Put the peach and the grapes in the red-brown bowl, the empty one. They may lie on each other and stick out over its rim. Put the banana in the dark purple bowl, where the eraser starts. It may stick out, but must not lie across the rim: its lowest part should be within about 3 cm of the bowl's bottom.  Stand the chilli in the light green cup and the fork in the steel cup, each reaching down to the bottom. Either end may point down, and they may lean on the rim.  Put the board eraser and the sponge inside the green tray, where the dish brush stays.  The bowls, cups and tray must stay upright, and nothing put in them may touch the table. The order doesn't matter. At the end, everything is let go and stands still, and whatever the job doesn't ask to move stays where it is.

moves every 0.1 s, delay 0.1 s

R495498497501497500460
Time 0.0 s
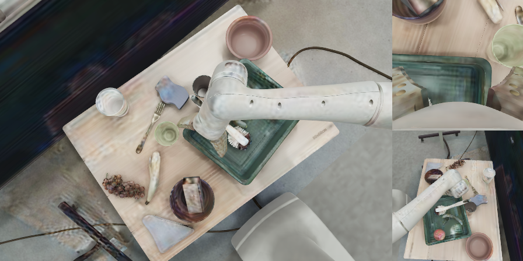C585 R502696260476591466581499441145e602599258

R490497495502493501460
R486495493502491501462
R486495493502491501481
R488496495502494501493
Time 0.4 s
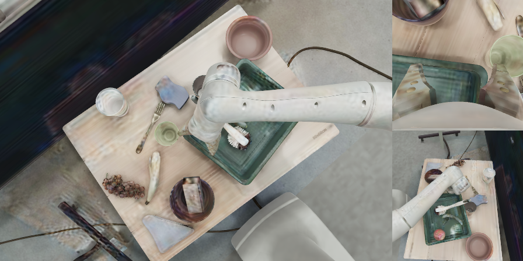C585 R499695258479591466586501449097e599599258

R489496495502494500500
R488495495502492500500
R485495493502491501500
R485496493502492501500
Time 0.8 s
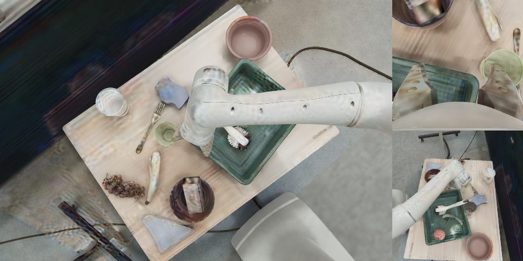C585 R494693256482592466592503460093e593598258

R490497495502494501500
R490497496502494501500
R489496495502492500500
R486495493502491500500
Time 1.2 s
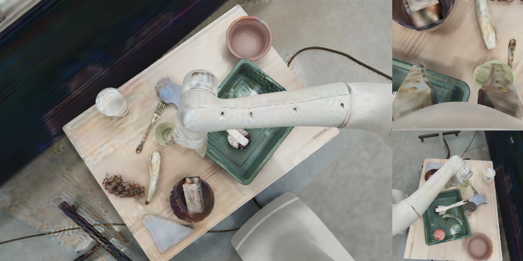C585 R490692254484593467595505469093e588598258

R485496493503492501500
R490497496502495501500
R490497495502494500500
R488496495502492500500
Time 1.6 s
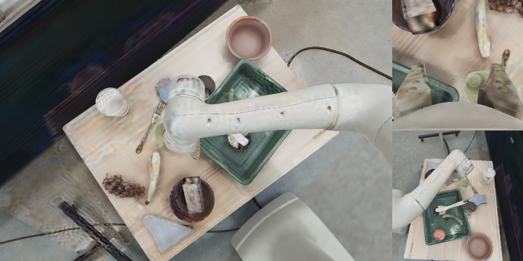C585 R486691252487594468597507479093e583597258

R485496493502491501500
R486496494502491501500
R490497495502494500500
R490497495502495501500
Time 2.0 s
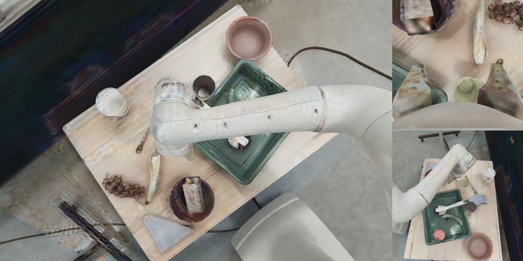C585 R482690249489594469599508490093e578597257

R488497495502493501500
R486497494502491501500
R485497493503491501500e480492494
R490498495502494500500e485491495
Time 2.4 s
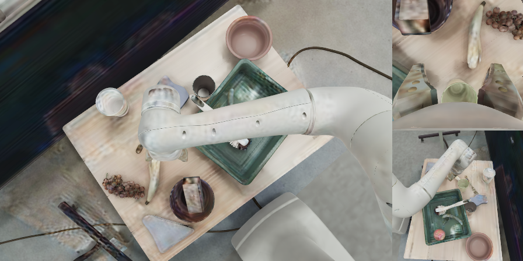C585 R477689247491595471600510502093e572596256

R490497494502494500500
R489497494502492500500
R486496493502491501500
R485497493503492501500
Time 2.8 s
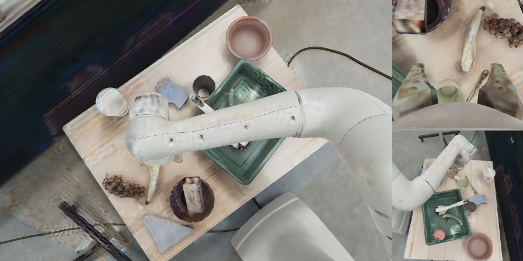C585 R473688245493596472599510511093e567595254

R490498495502495500500
R490498495502494500500
R488498495502492501500e484492493
R485497493502491501500e482491492
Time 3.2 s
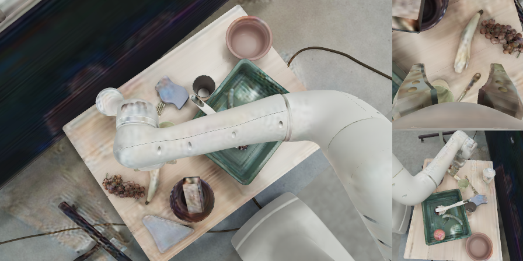C585 R468687243495596474597511522093e561594253

R485497493503491501500
R490498494502494500500
R490498495502495500500
R488498495502493501500
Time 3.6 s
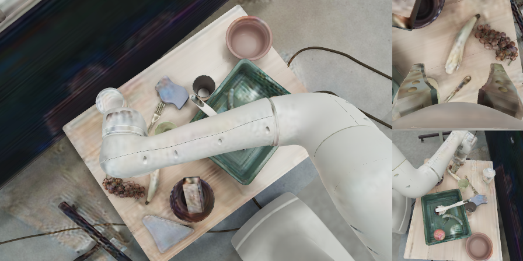C585 R464686241497597477594510532093e555592250

R485498493502491501500
R486499493502491501500e482493491
R490500494502494500500e486492492
R490499495503494500500
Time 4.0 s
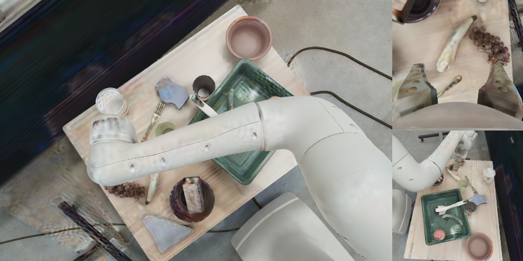C585 R459686239498598478590511541093e551591248

R488499493502492501500
R486499493502492501500
R486500493502492500500
R490501494502494500500
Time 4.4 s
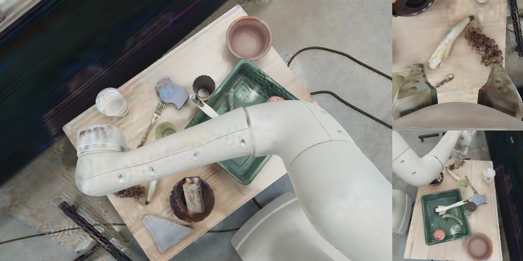C585 R455685236499598481585510551093e546590246

R490502494502494500500e486494491
R488502494502492501500e485494490
R485501492503491501500
R486501492502491501500
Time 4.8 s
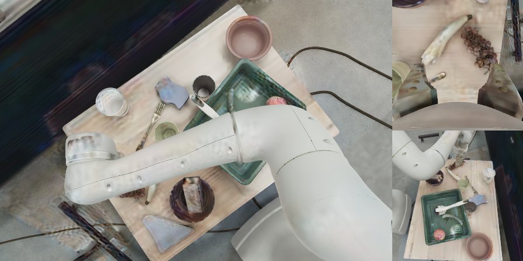C585 R450686234500599485578509561093e540590243

R490500495501494500500
R491502495502495500500
R488504494503493501500
R486504492502491501500
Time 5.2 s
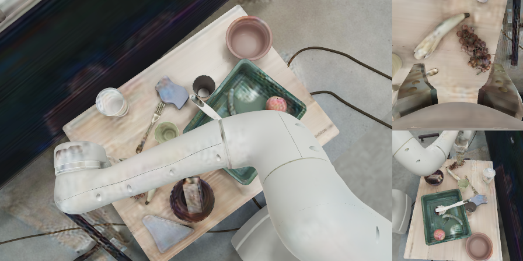C585 R446686232501599488572508569093e535590240

R486504492502491500500e483497488
R491503495502495500500e487495490
R490503494502494501500
R489505494502492501500
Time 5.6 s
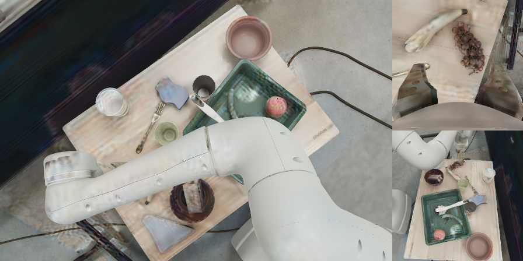C585 R442688230501599490566507575093e531590237

R486507493502492501500
R486507492502492500500
R491505494502494500500
R492507495502494500500
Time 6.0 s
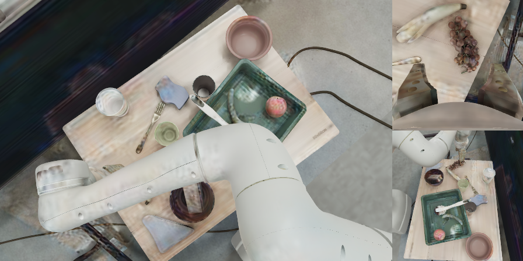C585 R437690228501600493557505582093e527591235

R491510496502492501500
R489512494502491501500e487501491
R490511494502492501500e487500491
R494507495502494500500
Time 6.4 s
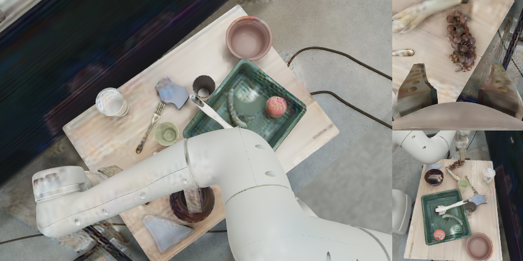C585 R433693226500600496546504589093e523592232

R495508496502495500500
R496511497502494500500
R496512496501493500500
R497511497501494500500
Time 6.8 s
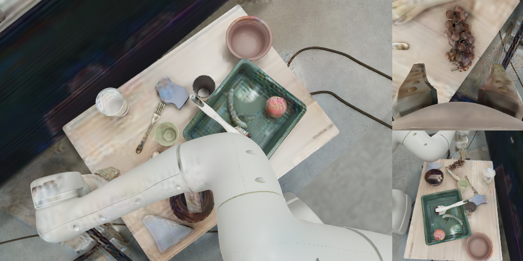C585 R432696225500600498540502592093e520593231

R496510498502495501500
R497509498502496500500
R499506498501497500500
R499505498
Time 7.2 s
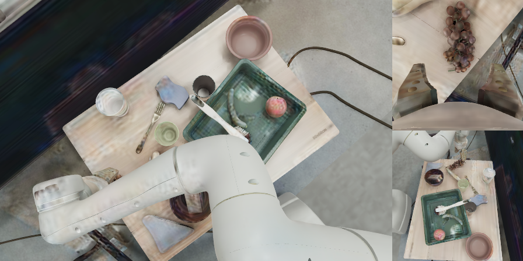C585 R430699225500600500533500594093e519594230

R499506499
R499507499
R499507499
R499506499
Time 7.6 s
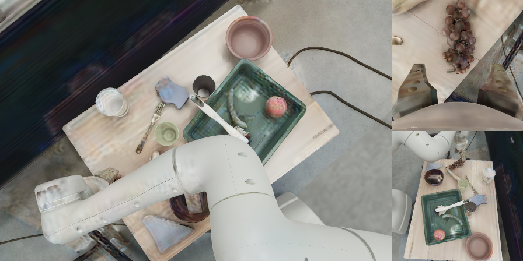C585 R430702224500600500533500594093e518595230

R498506499
R498506499
R498505499
R499505500
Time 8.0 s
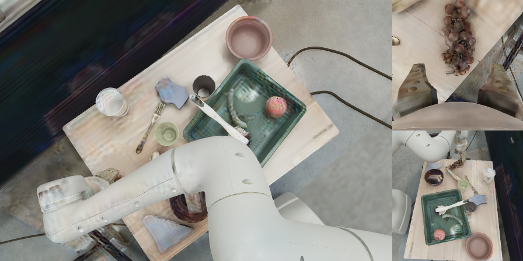C585 R430703224500600500533500595093e517596230

R499506500
R499506500
R499506500
R499505500
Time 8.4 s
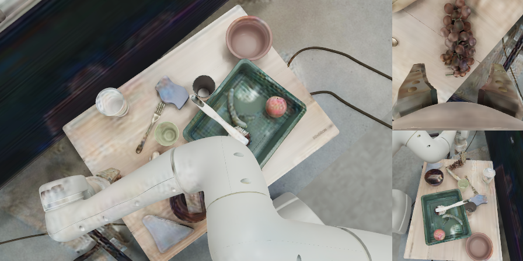C585 R430705224500600500533500595093e517597230

R499503500
hold
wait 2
R499507499
R499512499
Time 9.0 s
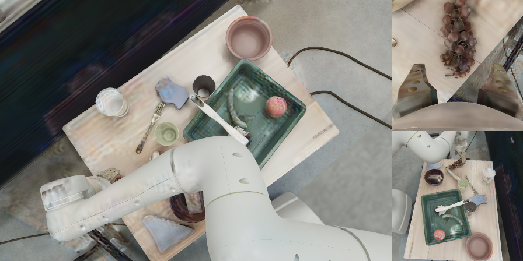C585 R430707224499600500533500594093e516598230

R500516499
R500515500
R500515500
R500515500
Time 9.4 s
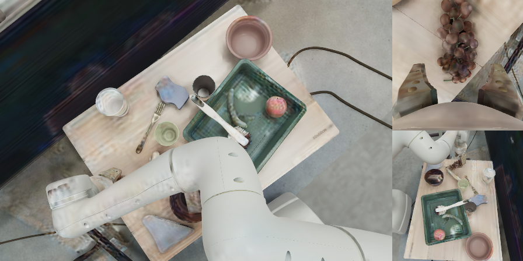C585 R429712224499600500533500594093e515601230

R500515500
R500515500
R500514500
R500512499
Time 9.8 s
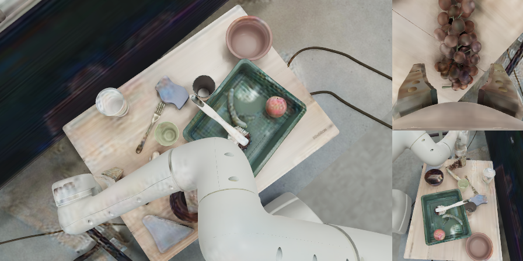C585 R429718224499600500533500594093e514604230

R500510500
R500506500499500499460
R501502500500500499460
R501500500500500499460
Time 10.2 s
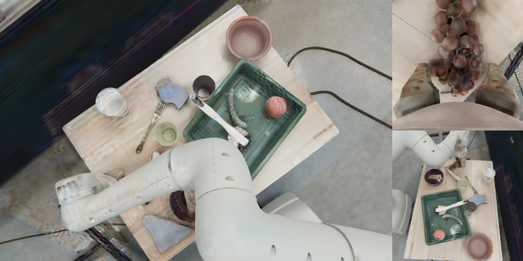C585 R429721224500600500533500594070e513606230

R501500499500500500460
R501500499500500500460
R501500500500500500460
R501495500
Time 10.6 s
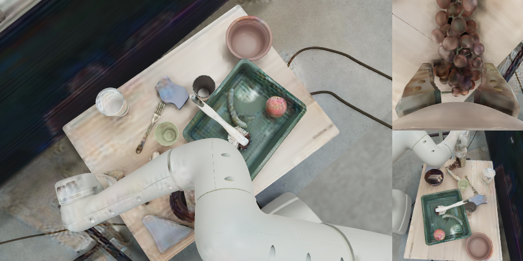C585 R429721224500600500533500594070e513606230

R501490499
R501486500
R501484501
R501483501
R501487500
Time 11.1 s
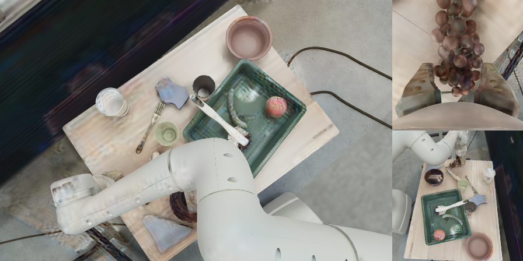C585 R429716224500600500533500594070e514604230

R502488501
R503486501
R503484502
R503483502
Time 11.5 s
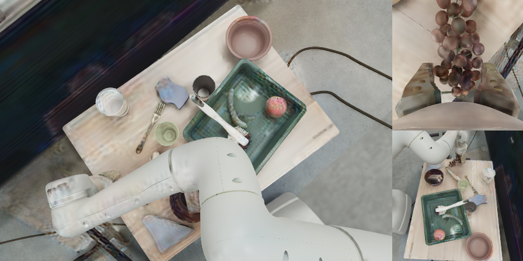C585 R429710224500600500533500594070e515600230

R503484502
R502484502
R502487502
R503487503
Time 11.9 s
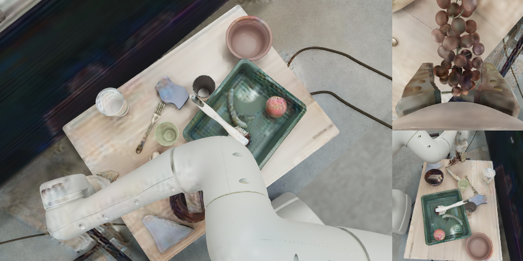C585 R430705225500600500533500594070e517597230

R505486504
R505484505
R505484505
R505484505
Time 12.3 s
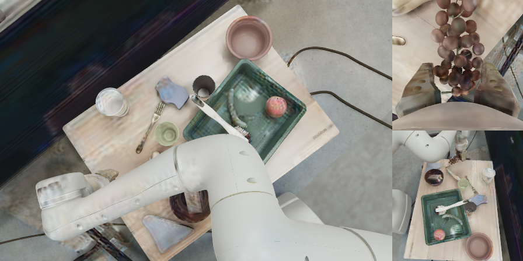C585 R431699226500600500533500594070e519594231

R506485505
R505485505
R504488504
R505489505
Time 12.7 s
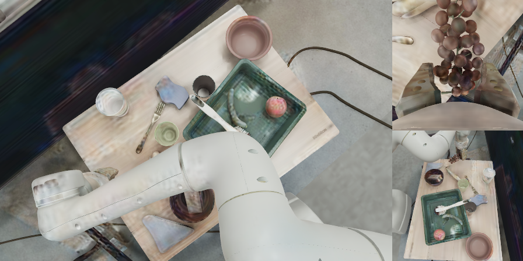C585 R432695228500600500533500594070e521592231

R507488507
R508487508
R508487508
R508487508
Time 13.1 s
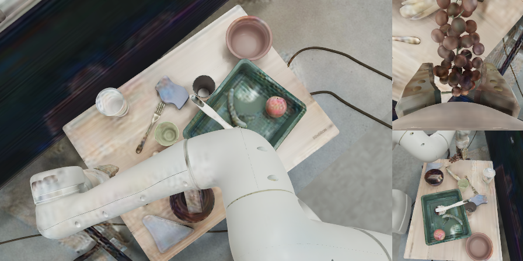C585 R434691230500600500533500594070e524589232

R508487508
R508487508
R507490506
R507491506
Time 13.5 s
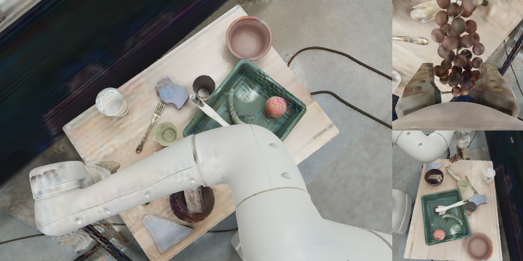C585 R437686233500600500533500594070e527586233

R509491507
R510489510
R510489510e509488500
R509489510e508488500
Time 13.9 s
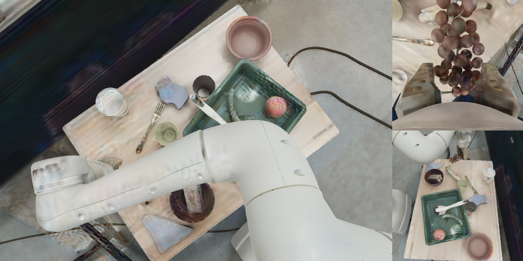C585 R440683236500600499533501594070e530584234

R508489510
R508489509
R508492508
R505496505
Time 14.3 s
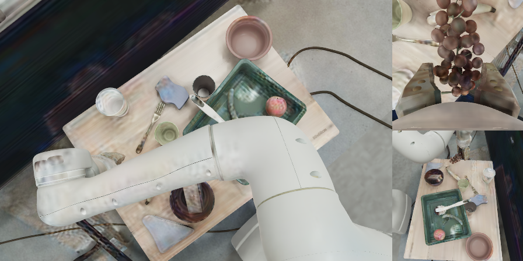C585 R442679239500600500533500594070e533581234

R503499502
R503499501
R503499501
hold
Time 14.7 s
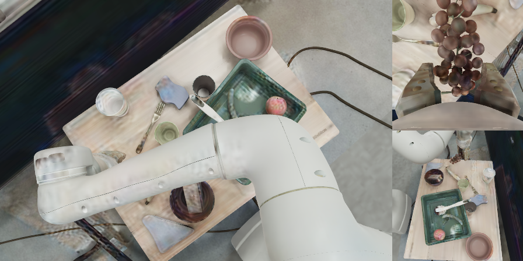C585 R443679240500600500533500594070e534581235

hold
hold
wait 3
R504501515501503501490e506500504
R518502556504510504490e523499515
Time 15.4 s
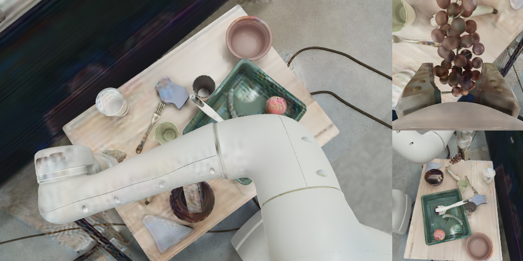C585 R444679241500600500534500594070e538580237

R543503612508520507490e548499529
R578502657511528509490e572498537
R560501607507520506490e551499524
R582499614509522506490e559498522
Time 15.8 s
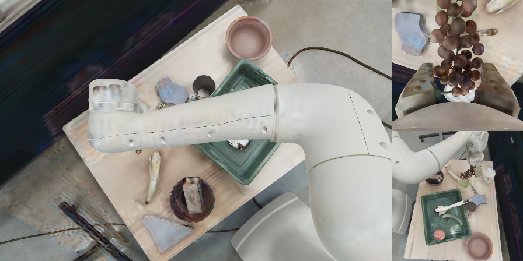C585 R465679288492599513560494580070e556580246

R613496637513526508490e577498522
R602496610510521503490e562498516
R610495594510520503490e562498510
R620492591512521506490e567498506
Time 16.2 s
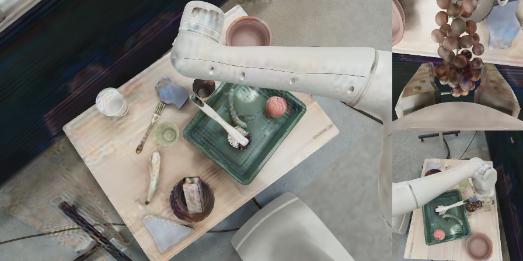C585 R499677328488595530579491560070e579579252

R604494569508517502490e553498503
R584495546506512501490e540499500
R554496530505507502490e527500499
R544498521503506500490e519500499
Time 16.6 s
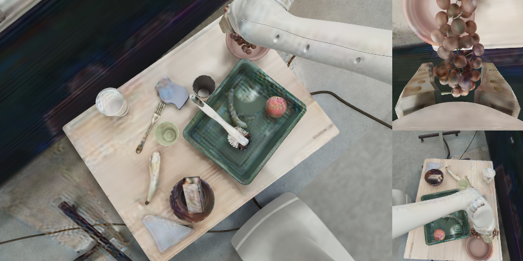C585 R533674350492591541589488544070e594578253

R510500505
R497501500
R497501500
R497501500
R497501500
R497501500
hold
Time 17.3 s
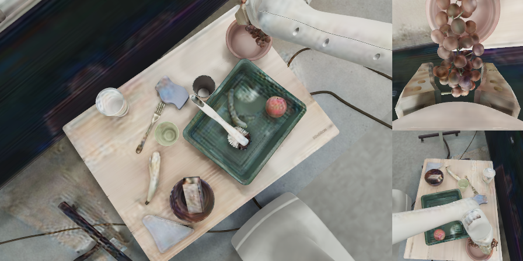C585 R540674354494590543591487540070e598578253

hold
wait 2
R504503505502502500490
R507506509503505501490
R509508509503505502490
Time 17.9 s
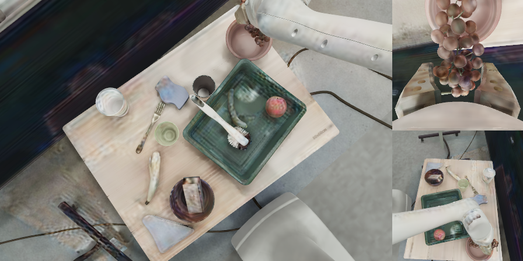C585 R541675355494589545592487537070e598579253

R510508509503505502490
R512507509503505501490
R511509508503505501490
R510511508503505501490
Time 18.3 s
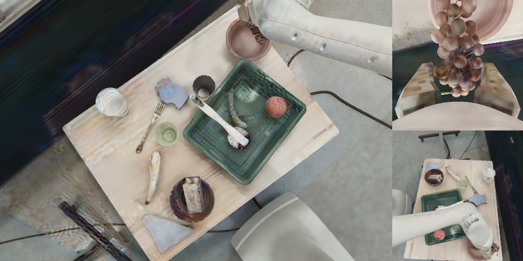C585 R543678359495586550595488530070e598580254

R510512508503505501490
R510512508503505502490
R509511507502505502490
R509512505502505501490
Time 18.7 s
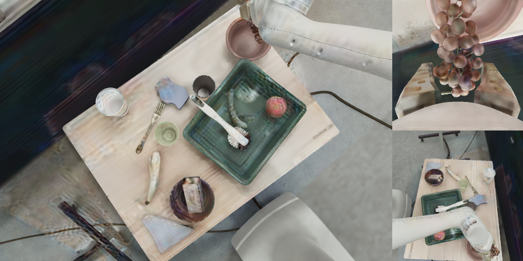C585 R546682362496584554597490523070e598583255

R507513505503505501490
R506515504503505501490
R505515504503505501490
R504513503503504501490
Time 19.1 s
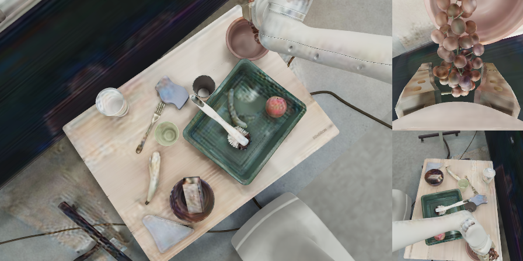C585 R548687364499581558599491514070e598585256

R503514502503504502490
R502515501503505502490
R502516500503505501490
R501516500503505501490
